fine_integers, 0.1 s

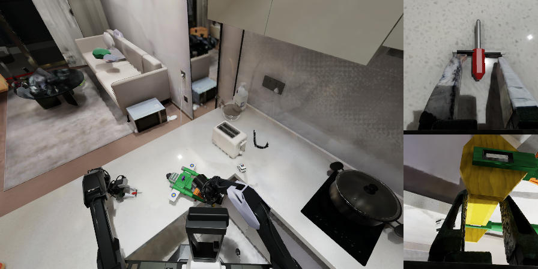R 343 -45 81, 32 -14 -94, 36 93 -2, 29. L 382 429 12, 12 -76 -64, -99 -16 1, 35. Camera -50 2 966, 70 3 -72, 4 -100 0
34318,-4466,8083,5004,27489,-1140,2935,38228,42866,1182,18557,-15658,8589,3507

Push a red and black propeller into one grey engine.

34331,-4461,8068,4999,27490,-1140,1676,38262,42876,1198,18557,-15672,8598,2978
